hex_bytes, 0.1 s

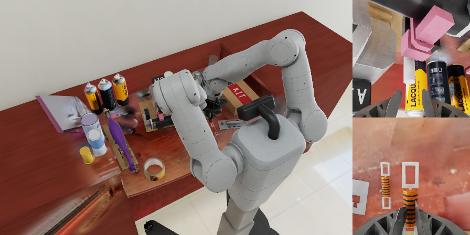R 160 1061 894, 1 100 0, -96 1 -28, 12. L -69 979 917, -52 67 54, -70 2 -71, 24. Camera 1178, 0 76 65, 100 0 0

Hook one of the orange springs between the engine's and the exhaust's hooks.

8097F981F805807800FFF800800800800800800B40
